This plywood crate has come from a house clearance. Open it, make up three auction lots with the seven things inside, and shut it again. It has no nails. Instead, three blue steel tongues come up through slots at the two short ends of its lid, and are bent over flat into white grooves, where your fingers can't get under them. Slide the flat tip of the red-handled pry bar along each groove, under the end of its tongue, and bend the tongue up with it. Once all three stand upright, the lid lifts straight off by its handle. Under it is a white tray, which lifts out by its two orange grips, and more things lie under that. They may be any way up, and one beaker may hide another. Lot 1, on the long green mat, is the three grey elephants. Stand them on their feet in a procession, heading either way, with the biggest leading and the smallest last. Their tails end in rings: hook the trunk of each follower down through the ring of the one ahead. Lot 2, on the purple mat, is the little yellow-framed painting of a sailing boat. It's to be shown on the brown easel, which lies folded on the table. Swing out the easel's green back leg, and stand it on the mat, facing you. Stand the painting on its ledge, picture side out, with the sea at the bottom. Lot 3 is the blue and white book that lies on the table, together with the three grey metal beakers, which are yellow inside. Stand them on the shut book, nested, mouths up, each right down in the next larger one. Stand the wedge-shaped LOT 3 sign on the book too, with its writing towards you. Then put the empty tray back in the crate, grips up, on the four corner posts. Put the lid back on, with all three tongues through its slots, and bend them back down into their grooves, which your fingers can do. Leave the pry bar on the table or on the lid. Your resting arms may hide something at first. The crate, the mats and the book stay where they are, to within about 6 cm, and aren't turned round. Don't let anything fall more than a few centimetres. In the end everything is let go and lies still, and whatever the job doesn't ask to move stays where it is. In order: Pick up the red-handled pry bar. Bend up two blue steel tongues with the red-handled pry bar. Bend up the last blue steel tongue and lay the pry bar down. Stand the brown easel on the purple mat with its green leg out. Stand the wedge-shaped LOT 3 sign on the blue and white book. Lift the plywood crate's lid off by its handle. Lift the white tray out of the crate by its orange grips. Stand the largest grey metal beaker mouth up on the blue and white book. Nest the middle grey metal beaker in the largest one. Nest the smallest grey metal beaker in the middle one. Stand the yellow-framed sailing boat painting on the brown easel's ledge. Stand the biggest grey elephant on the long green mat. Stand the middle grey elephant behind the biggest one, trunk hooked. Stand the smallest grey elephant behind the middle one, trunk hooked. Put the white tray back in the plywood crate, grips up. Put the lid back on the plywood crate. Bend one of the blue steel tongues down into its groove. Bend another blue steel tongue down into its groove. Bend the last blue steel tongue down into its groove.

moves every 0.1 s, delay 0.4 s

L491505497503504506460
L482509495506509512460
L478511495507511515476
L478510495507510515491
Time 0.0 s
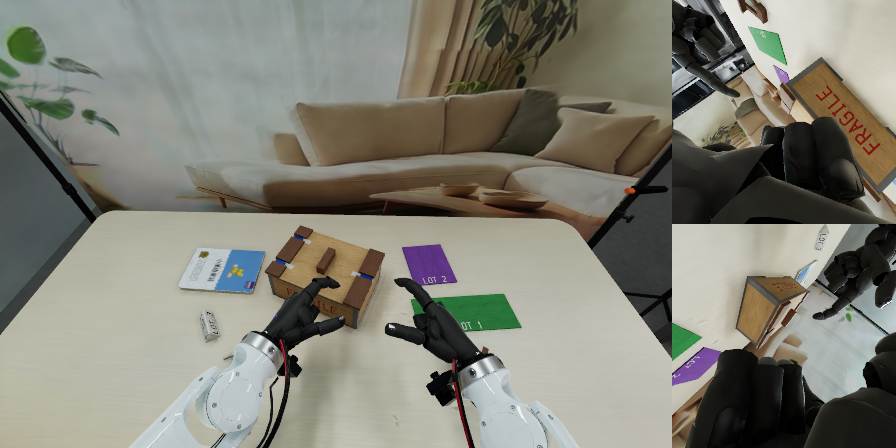C544 R530632325404505528472480406096e584606202 L502633328599508512486535593095e415611223

L478510494507510515500
L479509495507510514500
L479509495507511514500
L478511494507511515500
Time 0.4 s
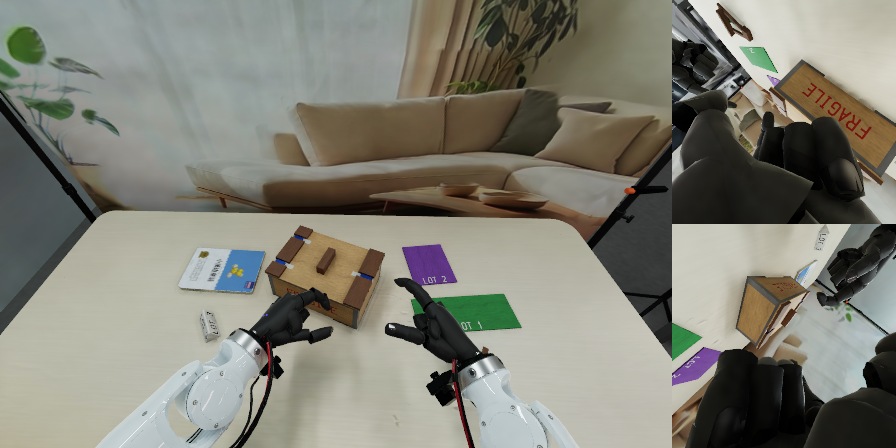C544 R530632325404505528472480406096e584606202 L494638325596527500493524597044e407607226

L478512494507510515500
L479512494506510515500
L479512494506510515500
L479512494507510514500
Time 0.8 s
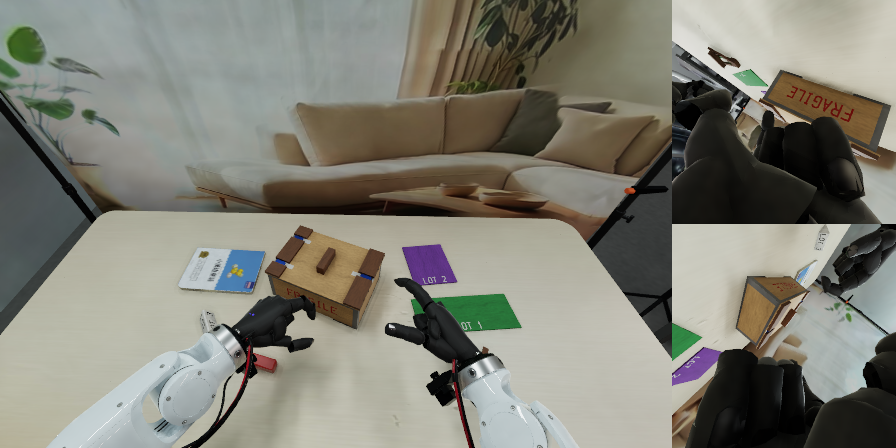C544 R530632325404505528472480406096e584606202 L485642323587547490505513599044e398601229

L479512493506511514500
L478512494506511515500
L478511495507510515500
L479511494507510514500
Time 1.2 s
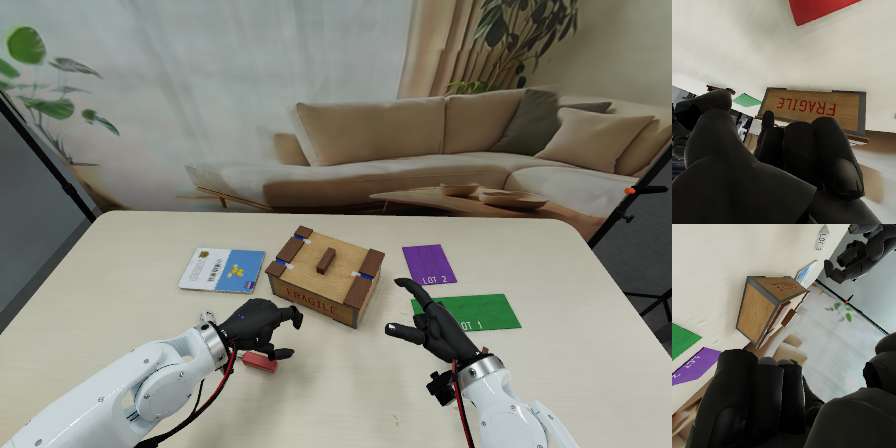C544 R530632325404505528472480406096e584606202 L476647320573566484518505598044e392594232

L489506495503506508500
L491505496503505507500
L488506495504507509500
L487506496504507508500
